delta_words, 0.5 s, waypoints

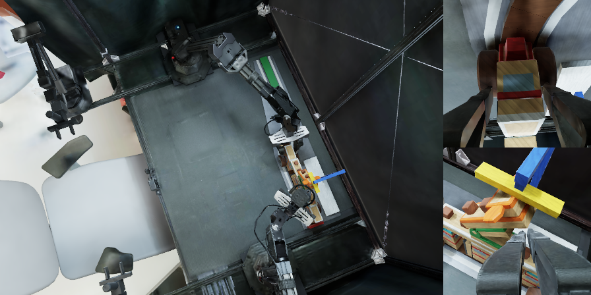R 316 1152 68, 67 46 58, 72 -21 -66, 0. L 282 1286 232, 14 87 -47, 96 0 29, 45. Camera 1349, 1 98 20, 100 -1 0

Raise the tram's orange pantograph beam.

R left 22 up 7 near 27 tipnear 1 cw 1 tipleft 2 open 40 L left 18 up 70 away 38 cw 1 tipright 1 open 3
